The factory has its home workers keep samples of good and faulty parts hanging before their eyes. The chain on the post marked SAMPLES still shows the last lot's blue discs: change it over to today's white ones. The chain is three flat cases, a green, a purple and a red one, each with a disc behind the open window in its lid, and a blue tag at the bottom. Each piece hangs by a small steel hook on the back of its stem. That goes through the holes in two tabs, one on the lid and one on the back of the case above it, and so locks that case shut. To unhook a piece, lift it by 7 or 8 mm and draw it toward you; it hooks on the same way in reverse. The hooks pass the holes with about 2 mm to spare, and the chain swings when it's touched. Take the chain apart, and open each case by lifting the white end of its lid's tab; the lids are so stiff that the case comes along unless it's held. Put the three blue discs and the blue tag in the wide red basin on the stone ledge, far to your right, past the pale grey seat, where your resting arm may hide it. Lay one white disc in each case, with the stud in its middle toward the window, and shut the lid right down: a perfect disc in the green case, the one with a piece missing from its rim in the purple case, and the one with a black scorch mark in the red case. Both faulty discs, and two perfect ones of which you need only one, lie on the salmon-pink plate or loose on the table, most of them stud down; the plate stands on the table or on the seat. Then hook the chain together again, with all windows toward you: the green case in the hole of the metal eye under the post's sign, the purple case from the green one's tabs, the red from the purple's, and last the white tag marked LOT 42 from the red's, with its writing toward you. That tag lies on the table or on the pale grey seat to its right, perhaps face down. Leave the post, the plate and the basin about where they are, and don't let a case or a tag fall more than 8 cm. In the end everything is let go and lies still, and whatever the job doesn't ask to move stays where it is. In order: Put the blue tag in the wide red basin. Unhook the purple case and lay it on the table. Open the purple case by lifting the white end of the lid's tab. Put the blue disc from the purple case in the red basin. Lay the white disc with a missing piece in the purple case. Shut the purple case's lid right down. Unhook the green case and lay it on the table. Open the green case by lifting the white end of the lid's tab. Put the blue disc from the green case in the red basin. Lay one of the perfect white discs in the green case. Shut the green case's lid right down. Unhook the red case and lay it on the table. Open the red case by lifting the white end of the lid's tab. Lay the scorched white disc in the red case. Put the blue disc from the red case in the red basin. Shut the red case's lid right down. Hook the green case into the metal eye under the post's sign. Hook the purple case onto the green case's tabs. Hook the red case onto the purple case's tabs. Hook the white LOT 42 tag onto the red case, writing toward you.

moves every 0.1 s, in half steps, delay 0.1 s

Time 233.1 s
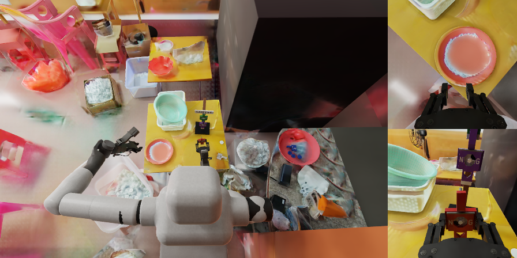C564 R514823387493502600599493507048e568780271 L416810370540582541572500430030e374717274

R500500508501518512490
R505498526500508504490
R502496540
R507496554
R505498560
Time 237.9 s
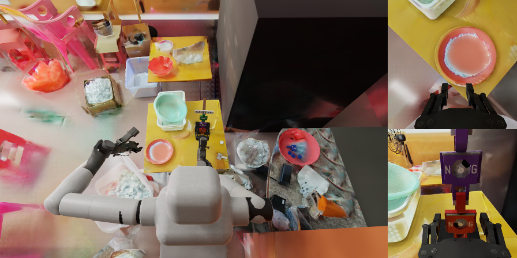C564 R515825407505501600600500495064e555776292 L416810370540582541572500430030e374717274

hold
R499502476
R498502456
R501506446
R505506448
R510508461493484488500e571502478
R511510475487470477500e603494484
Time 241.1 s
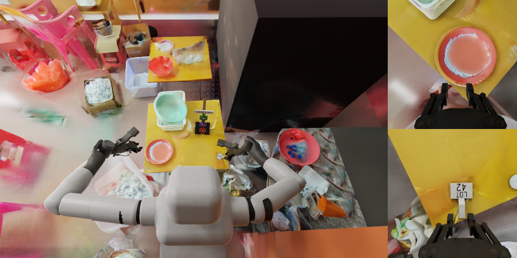C564 R554845366467594512532500595023e612744298 L416810370540582541572500430030e374717274

hold
hold
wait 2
R496522506
R493544512
R494544506
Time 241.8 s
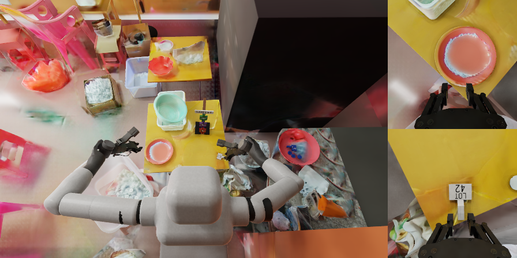C564 R554847367467594512533500595023e611746299 L416810370540582541572500430030e374717274

R502536500
R504530500
R500530498
R500518498
R500508498
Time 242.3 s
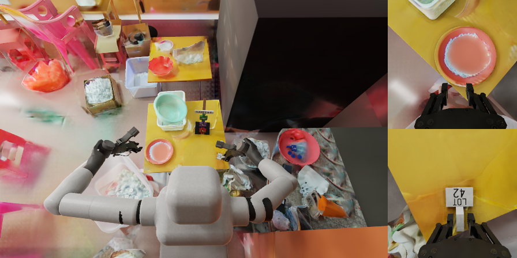C564 R553855367467594512533500594023e607750300 L416810370540582541572500430030e374717274

R500502500500498500477
R500502500500498500477
R500500500500500500489
R500500500500500500490
R500500500500500500490
R500500500500500500490
R500494500
R500488500
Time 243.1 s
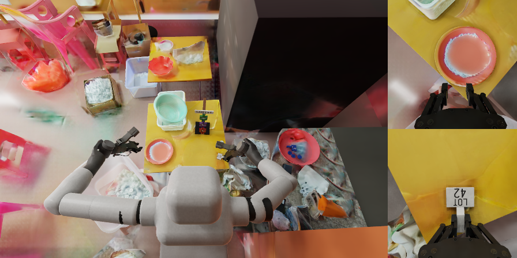C564 R553856367467594511532500595012e607750300 L416810370540582541572500430030e374717274

R500456502
R500426502
R498444508
R496480506
hold
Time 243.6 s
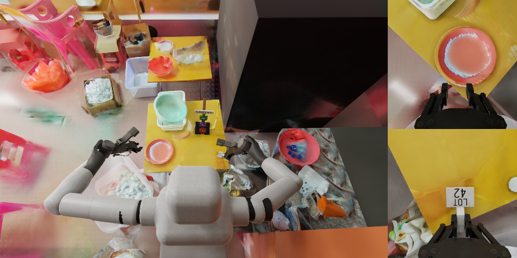C564 R554846367467594511533500595012e610747299 L416810370540582541572500430030e374717274

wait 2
R492498500500514500490
R486498501500528500490
R478498497500542500490
R474498497500550502490
R466496496500550504490
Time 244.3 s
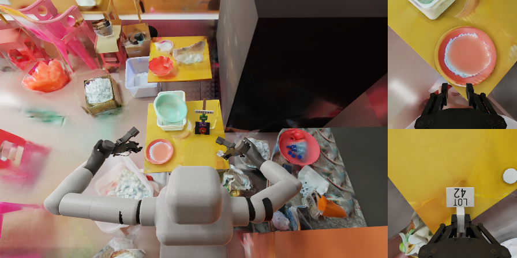C564 R551846368473594520559500581012e609751295 L416810370540582541572500430030e374717274

R470496500500552502490
R474496499500542502490
R478496497500530502490
R484498501500528502490
R484498501500528502490
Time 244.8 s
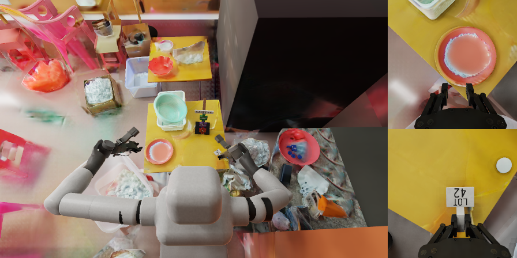C564 R546846367481594528582500557012e602762286 L416810370540582541572500430030e374717274

R486498499500528502490
R484498499500526502490
R484498499500526502490
R484498501500528502490e463524480
R482498499500540502490e443532475
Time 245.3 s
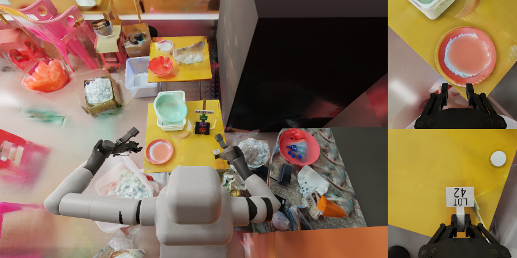C564 R542846367488594532595501532012e589773278 L416810370540582541572500430030e374717274

R482498501502548500490
R474502495500544504490
R484504497500536504490
R494504500500526502490e474506495
R496504498498516500490e494500504
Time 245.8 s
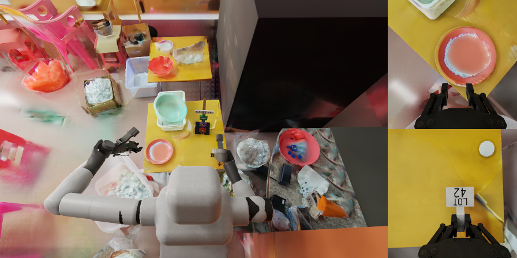C564 R538846367499594535600501499012e574779273 L416810370540582541572500430030e374717274

R498510500
R492518502
R494532500
R496538500
R502534500e515494513
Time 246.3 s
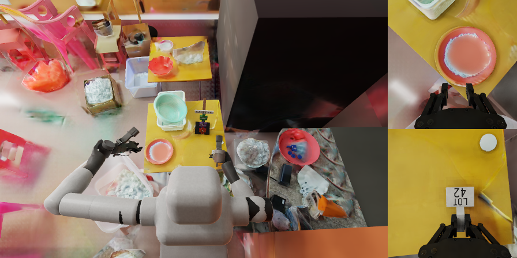C564 R537852367501594535600501494012e574779274 L416810370540582541572500430030e374717274

R504526500e515494511
R504516502
R500512500
R502504502
R502500502
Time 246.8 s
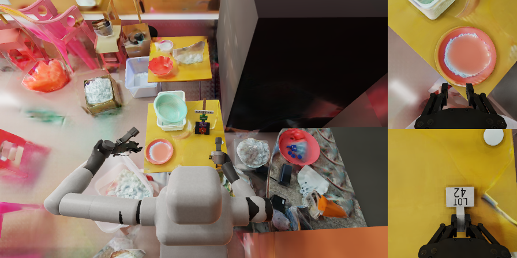C564 R537856367501594535600501495012e575779276 L416810370540582541572500430030e374717274

hold
hold
R502500502500500500514
R500500502500500500513
R500500502500500500510
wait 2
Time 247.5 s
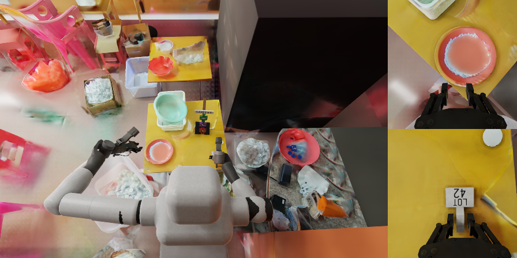C564 R537856367501594535600501494023e575778276 L416810370540582541572500430030e374717274

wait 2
R500478500
R500456500
R498450508508486496538
R497458510512470491538
R499466510515456485525
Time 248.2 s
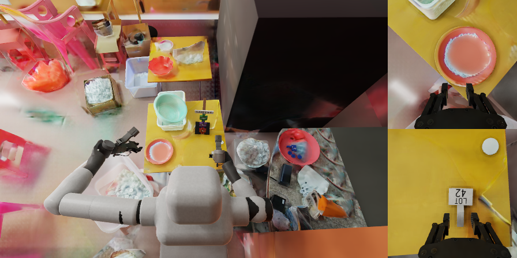C564 R537849368500593537600499502044e578777276 L416810370540582541572500430030e374717274

R497466516519448483507
R495470514517444479500e581454544
R497472514515446479500e573450550
R497476514515446475500
R499482510512448471500
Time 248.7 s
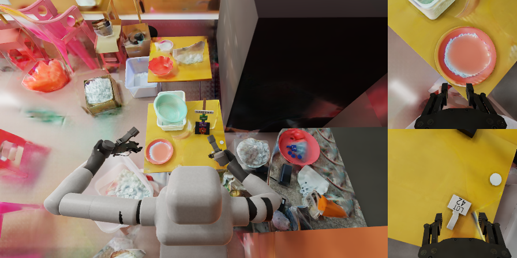C564 R536841372495586550584476549060e596767286 L416810370540582541572500430030e374717274

R496484508508448471500
R499484510508450471500
R501488510510450469500
R498494506508448467500
R500496504506450468500
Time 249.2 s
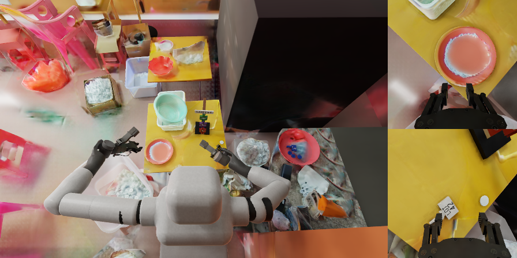C564 R536838374494584554548456575060e603756298 L416810370540582541572500430030e374717274

R500496506506450468500
R500498504506450466500
R502498504504452466500
R500502504502452466500
R502504506504450466500
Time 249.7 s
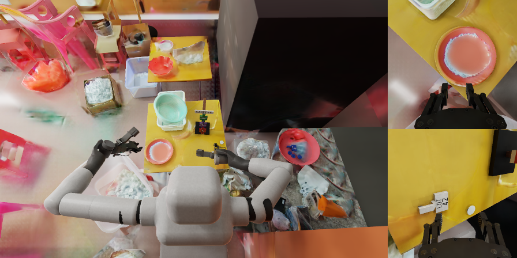C564 R536838375495584554496446584060e602743312 L416810370540582541572500430030e374717274

R502506504504450466500
R504506504502452466500
R504508504500452466500
R504510504500452464500
R504510502500452464500
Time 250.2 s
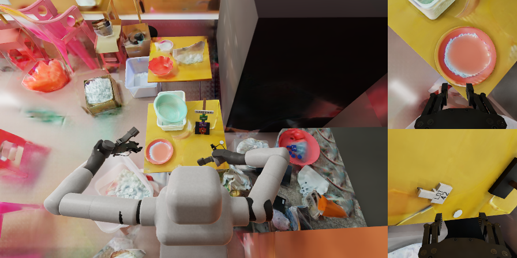C564 R536840375497585553440456567060e595730324 L416810370540582541572500430030e374717274

R504510502500450466500e467476526
R506512502500450466500e473486518
R506516500498454466500
R502514500496454466500
R504512502496452466500e477494511
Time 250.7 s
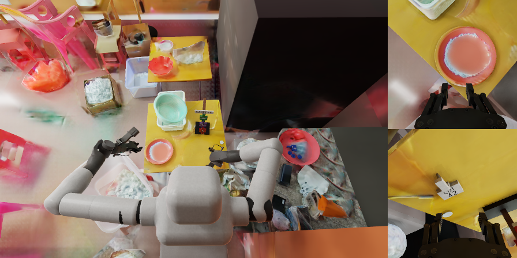C564 R537844375500586551407481532060e586725331 L416810370540582541572500430030e374717274

R504510502498458472500e492506500
R504512498497468478500
R500510498497478484500
R500504502499488490500e510516493
R500502500500494496500e517518489
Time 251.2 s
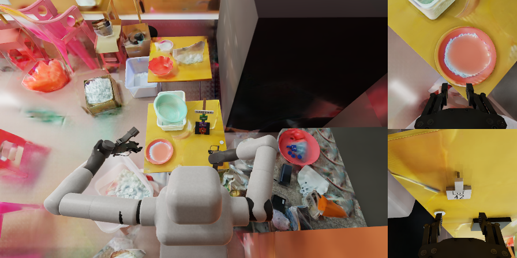C564 R538845376503587550400500506060e582724333 L416810370540582541572500430030e374717274

R498504496
R496500498
R496500498
R496500498
R496500498
R496500498
R496500498
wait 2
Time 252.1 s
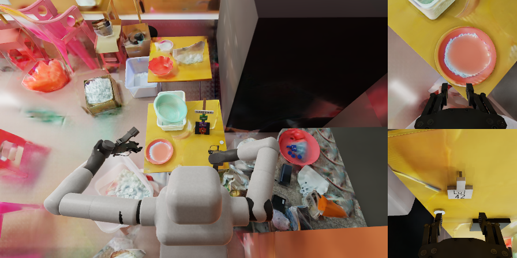C564 R538846376503587550400500505060e584726331 L416810370540582541572500430030e374717274

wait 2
R500524496
R500546492
R502544492e507552480
R504530498e517546477
R506526500
R502524502
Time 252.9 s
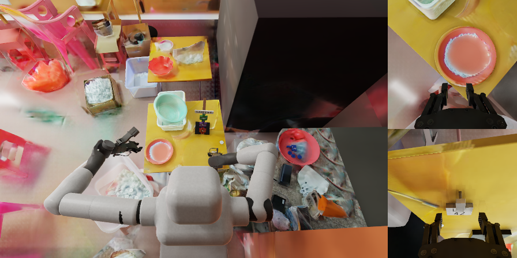C564 R537854374502587549400500505060e584734328 L416810370540582541572500430030e374717274

R502514502
Re506510494
R500500502502500500476e508508494
R504500500502502500476
R504500502500502500484
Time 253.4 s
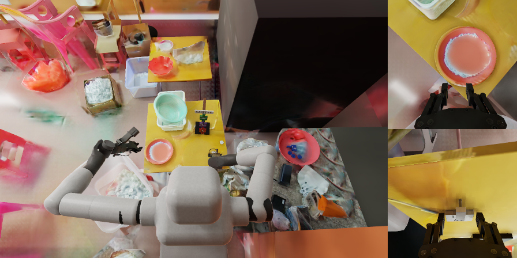C564 R537856374502587550400500505044e584737327 L416810370540582541572500430030e374717274

R502500502500502500492
R502500502500500500493
R502500502500500500493
R504494502
R504488502
R502456502
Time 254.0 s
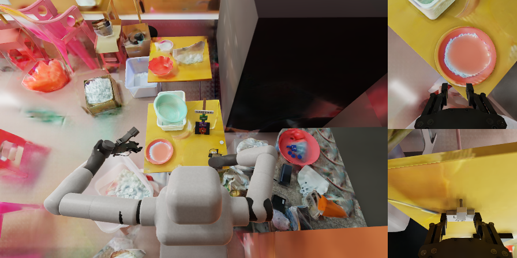C564 R537856374502587550400499505044e585737327 L416810370540582541572500430030e374717274

R502426504
R498446506e528478494
R498480506e516500493
hold
hold
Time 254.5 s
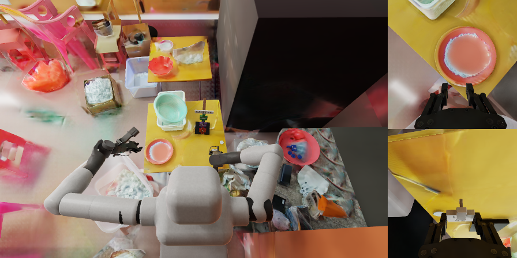C564 R538846375502587550400500505044e590732327 L416810370540582541572500430030e374717274

hold
R502482500
R500462500
R494456502
R488462501500500502490
R478474497493504516490
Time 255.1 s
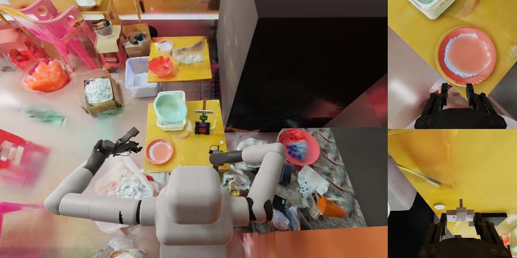C564 R537839374502587549400499505043e593728326 L416810370540582541572500430030e374717274

R470480498488506531490
R460484496482508541490
R448486493479510547490
R444486493479512549490e532522468
R444488493479512549490e526528468
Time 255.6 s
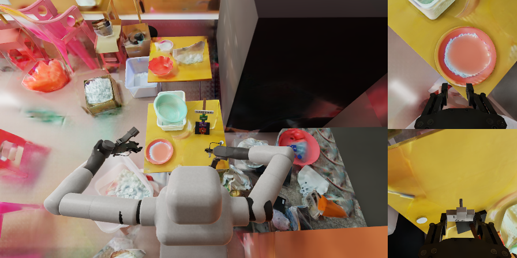C564 R524835371471589534408464515043e600728321 L416810370540582541572500430030e374717274

R444490495479512549490
R446492499479512549490
R458494504479520547490
R468498508480526545490
R470498510482528543490
